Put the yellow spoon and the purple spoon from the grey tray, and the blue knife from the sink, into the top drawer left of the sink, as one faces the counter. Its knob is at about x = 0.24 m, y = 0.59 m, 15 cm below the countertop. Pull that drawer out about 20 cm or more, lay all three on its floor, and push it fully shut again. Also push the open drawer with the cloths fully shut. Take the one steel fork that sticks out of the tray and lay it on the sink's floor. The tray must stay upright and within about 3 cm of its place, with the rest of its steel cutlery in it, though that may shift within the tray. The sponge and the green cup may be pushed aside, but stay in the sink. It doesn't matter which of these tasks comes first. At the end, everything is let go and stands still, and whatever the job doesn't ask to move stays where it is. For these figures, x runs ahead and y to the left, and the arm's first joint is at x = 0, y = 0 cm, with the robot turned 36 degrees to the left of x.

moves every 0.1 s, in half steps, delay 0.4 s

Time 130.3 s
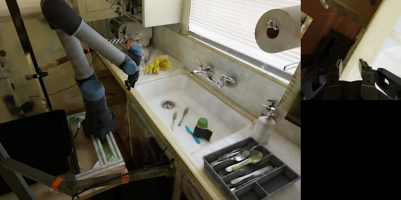C535 R473685539485598513558498582034

R734490343494548485500
R678492374495536489500
R710494318491546487500
R657496354493534490500
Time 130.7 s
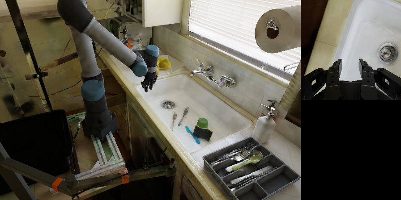C535 R501683528493599514571495570034

R674498308491542487500
R670500280491544487500
R633500319493536490500
R618502318492534491500
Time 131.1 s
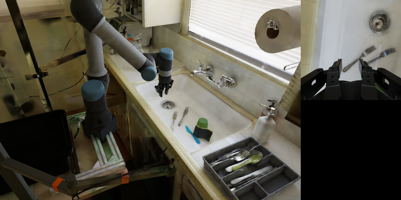C535 R525682511501599512582493557034

R587502354494526495500
R560502396495518496500
R537502434498512497500
R521502464499506498500
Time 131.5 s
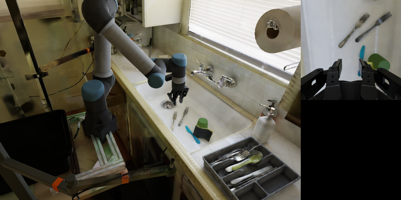C535 R543682488507599508590491543034

R512502482
R507500493
R505500497
R503500498
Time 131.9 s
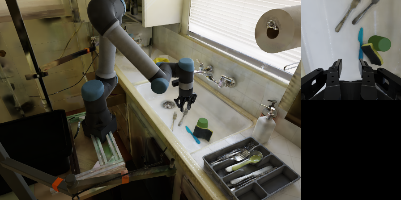C535 R549682476509599505593490536034

hold
hold
hold
hold
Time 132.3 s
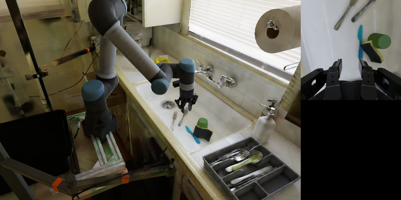C535 R550682475509599505593490536034

hold
R509510499
R532540493498500501500
R563586486498500504500
R593642480496500505500
R612694477496500508500
R613736478494500509500
R586694485496500508500
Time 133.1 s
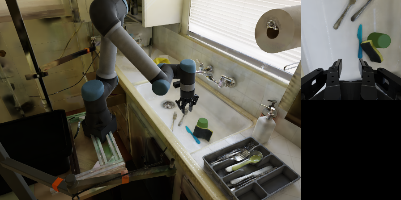C535 R552685474509599505593490536034

R573702489496500508500
R554688494496500508500
R539660497496500505500
R526616499
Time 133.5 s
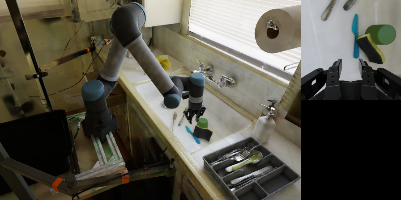C535 R565708471506600503593494536034

R513574501
R506540501
R501520502
R501510502
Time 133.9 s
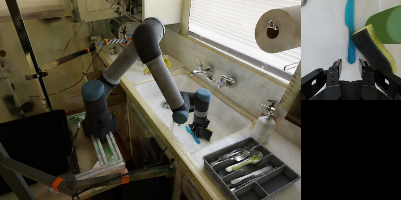C535 R572729470503600501593497536034

R499504503
hold
hold
hold
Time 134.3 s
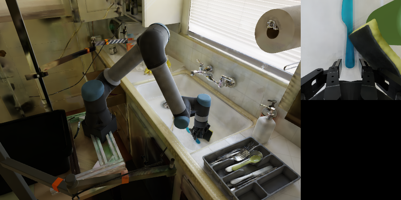C535 R572733470503600501593497536034

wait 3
R500502500
R500506500
R500508500
R500510500
R500512500
R500512500
R500512500
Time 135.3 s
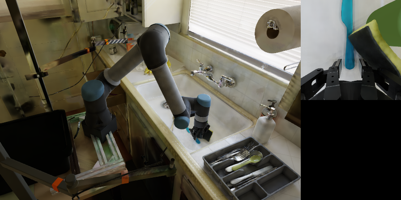C535 R572734470503600501593497536034

R500510500
R502510499
R502510499
R502510499
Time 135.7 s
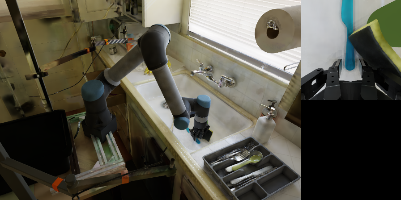C535 R572735470503600501593497536034

R502510499
R500510500
R500508500
R500508500
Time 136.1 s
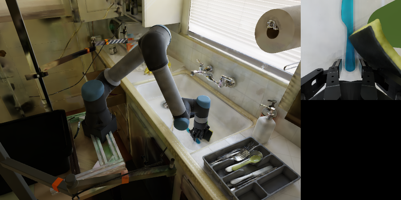C535 R572736470503600501593497536034

R500508500
R502506499
R502506499
hold
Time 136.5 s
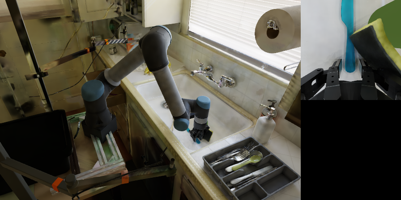C535 R572737470503600501593497536034

hold
R500502500500500500466
R500500500500500500466
R500500500500500500466
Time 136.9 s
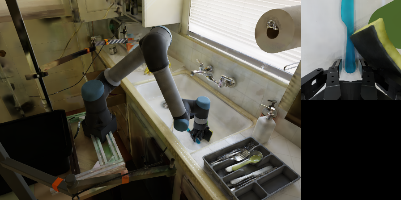C535 R572738470503600501593497536034

hold
R500500500500500500479
R500500500500500500479
R497484499500500500479
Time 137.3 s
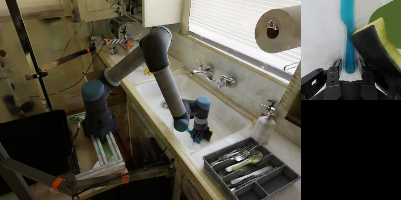C535 R572738470503600501593497536021

R491446501
R481388504503500498490
R464326508504500495490
R443276512504500492490
R418248518506500491490
R428300515504500492490
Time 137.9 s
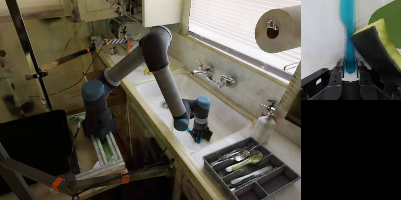C535 R572735471503600501593497536021

R414306520504500492490
R407324523504500492490
R404340522503500493490
R415372521504500495490
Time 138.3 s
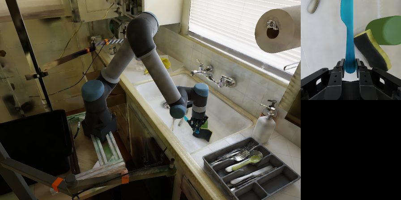C535 R565709472505600503593494536021

R438412516
R461448510
R479472505
R488484501
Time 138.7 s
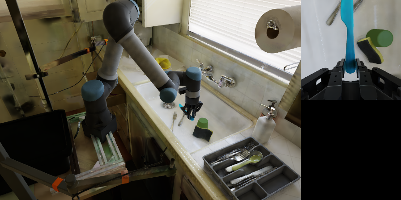C535 R555689475508600504593491536021

R493490500
R496494501
R496496501
hold
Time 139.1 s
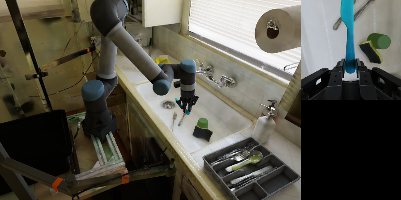C535 R551683476509599505593490536021

hold
hold
hold
hold
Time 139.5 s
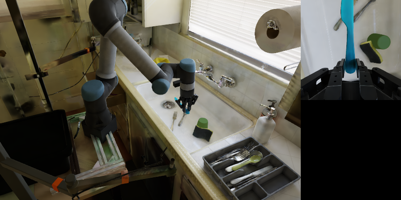C535 R550682476509599505593490536021

R496500512
R479498551501494502490
R450494607502488503490
R410492670505478507490
R361490726506470508490
R378492690506474508490
R338492713505468511490
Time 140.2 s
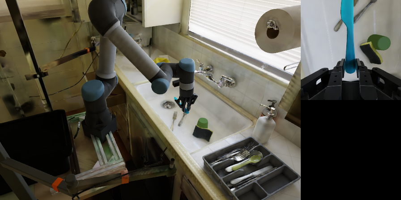C535 R548682479509599506592490537021

R293494721506464513490
R326496677504470509490
R278498683503464512490
R332498629501474509490
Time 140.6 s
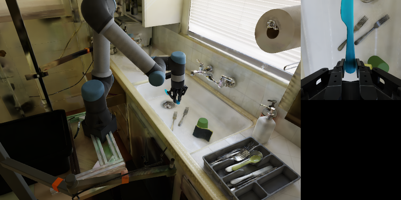C535 R534681503505600509588492547021

R288502633501468512490
R249504625500464514490
R292506596501470512490
R265508585499468513490
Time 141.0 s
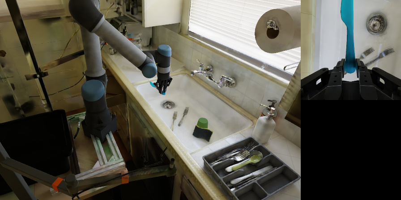C535 R511681526499599511581495558021

R262510563499468513490
R260512545497468514490
R280514529498470511490
R328512514497476509490
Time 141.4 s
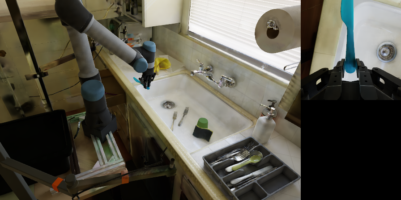C535 R485681540492599510573498569021

R385508506499484506490
R432506500498490504490
R464504500
R483502500
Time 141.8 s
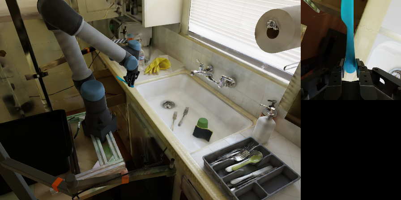C535 R458682545486599508563502577021

R491500501
R496500501
hold
hold
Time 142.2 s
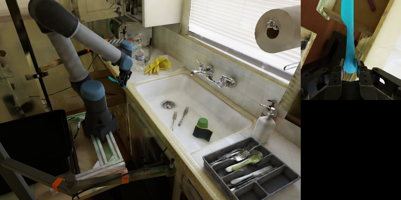C535 R450683546484599507560504580021

hold
R497504509
R479518534503496501490
R451538567503492501490
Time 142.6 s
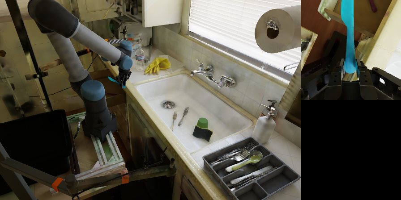C535 R449683546484598507560504580021

R415564602502488503490
R373588626503482505490
R337608633503480508490
R314618622503480508490
R316614599501482509490
R346594569500486507490
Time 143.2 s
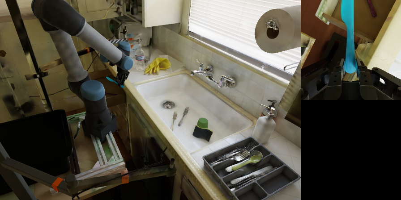C535 R442688554483598507557504582021

R391566543501490504490
R434540523501494504490
R466522511
R485510506
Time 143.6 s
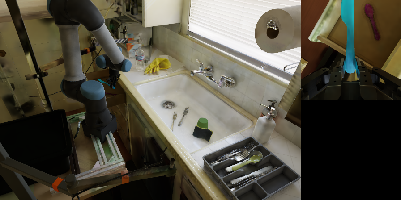C535 R421701568479598506550505587021

R495506503
R498504504
hold
hold
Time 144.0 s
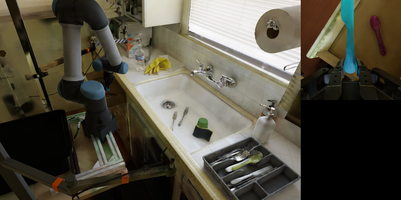C535 R413706571478597506548506588021

hold
hold
hold
R506510508499496496490
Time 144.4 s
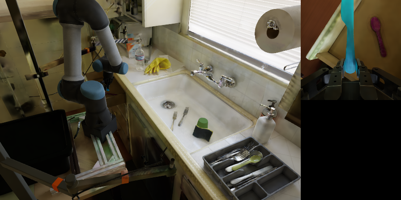C535 R413707571477597506547506588021

R514540534502488489490
R522584565504476478490
R527632593506464469490
R525668604508456463490
R519680599508454463490
R511658577507462468490
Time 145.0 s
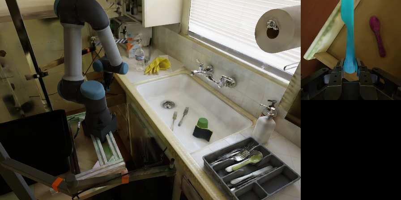C535 R414709574479598506545504589021

R506612552505474479490
R502570528503484486490
R502538513501492494490
R501518504
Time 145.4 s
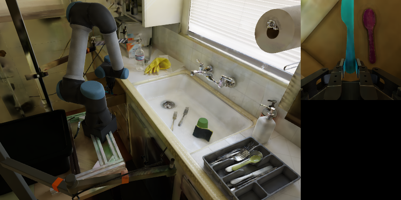C535 R417728586493600507529496596021

R501508502
hold
hold
hold
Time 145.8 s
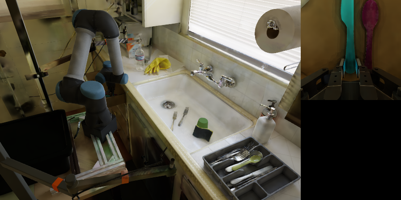C535 R417737589498600508523493597021

R500500500500500500517
R499500498500500500517
R499500498500500500517
R499498498500500500517
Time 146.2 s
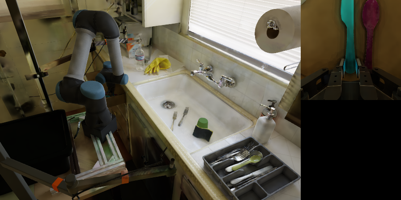C535 R417737590498600507522493597021

R499500498500500500511
hold
hold
hold
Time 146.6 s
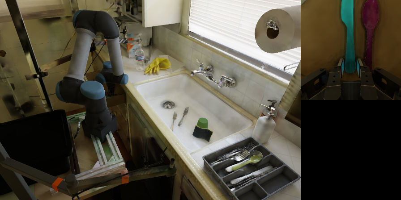C535 R417737590498600508522493597038

R503490498500498500500
R513464491500492500500
R527426479501484502500
R540384463501474502500
R549348440502464503500
R553324415503456505500
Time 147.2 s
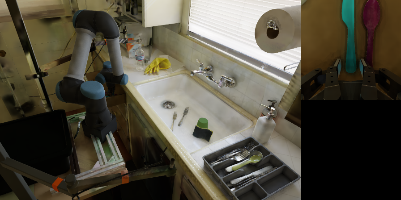C535 R417737589498600507521493597038

R549314391505452507500
R540318371507448507500
R526336361507448507500
R512360358509450506500
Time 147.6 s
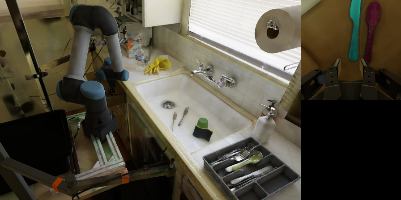C535 R422723584496600507510493599038

R501388366509454506500
R494416385508460504500
R492444414507470503500
R493466444506480501500
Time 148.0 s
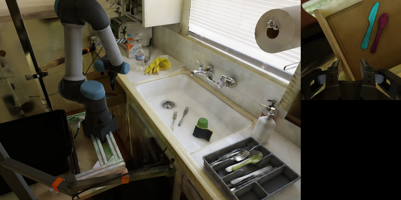C535 R427701569491599508489491599038

R495482467504490502500
R496490483
R498494494
R501496497
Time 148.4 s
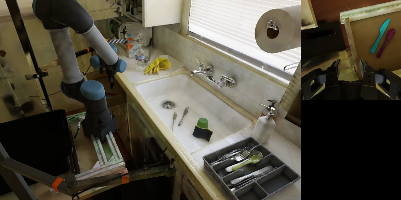C535 R426692556488599509473488596038

hold
R507498500500502500500
R527496504497510499500
R556494508496522501500
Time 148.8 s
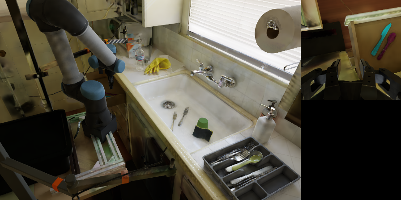C535 R426691554488599510472487595038

R594490511494536502500
R637486508492552503500
R678484502489568505500
R714480487487582506500
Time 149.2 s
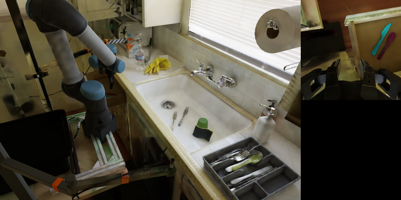C535 R427690554487599510474487596038

R747476465484596508500
R699482466487576506500
R716478440486584507500
R731476413485592510500
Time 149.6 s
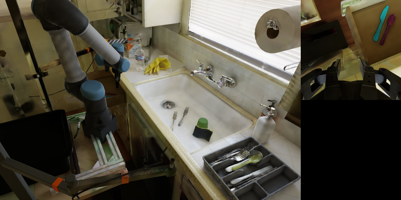C535 R444688554488599509496490599038

R686482421488576508500
R708478390488588511500
R721476352486596512500
R678480374488578511500
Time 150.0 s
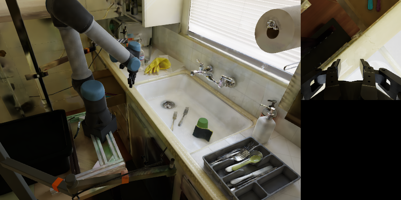C535 R470686549488599508532496595038

R690476334487590513500
R689474298487598513500
R648480331491578511500
R650476294490588514500
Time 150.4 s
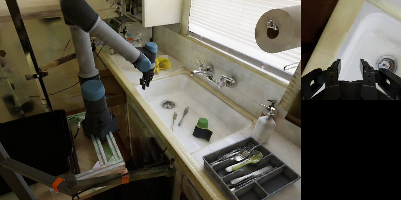C535 R496683536487599508564503577038

R639474264489594515500
R608480307492576513500
R600478277492582513500
R584478261493584515500
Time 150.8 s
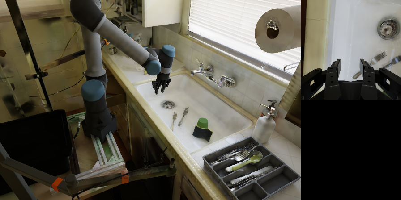C535 R516680515484598509587509549038

R561482308493566512500
R549482292495570513500
R535482289495570513500
R525482284496570515500
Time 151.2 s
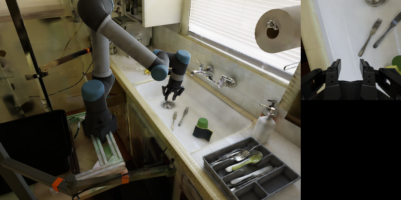C535 R530677489482598511597516516038

R513482295495566513500
R503486324496556512500
R499490367497542509500
R498494412499528506500
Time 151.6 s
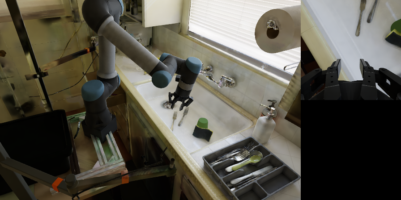C535 R535674464481597515597521487038

R499498450499516503500
R501500473499508503500
R503502486
R503504493
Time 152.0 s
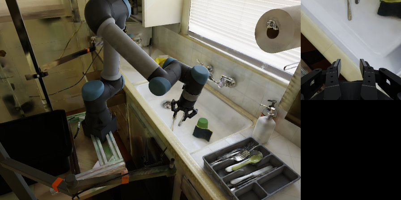C535 R535672444480596518590525465038

R504504495
R503504498
hold
hold
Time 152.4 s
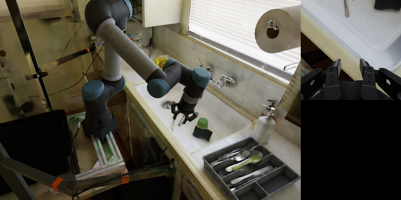C535 R535672441480596519589526462038

hold
hold
R518498490499506498500
R562498460495518493500
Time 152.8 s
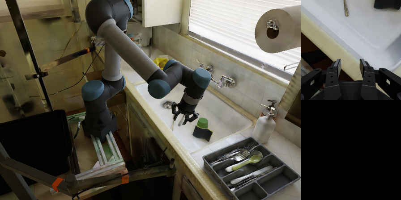C535 R536672440480596518589526462038

R627500413494538487500
R696506361492560481500
R673506377493554483500
R710514342493568478500
R732526318493578476500
R688524350494564480500
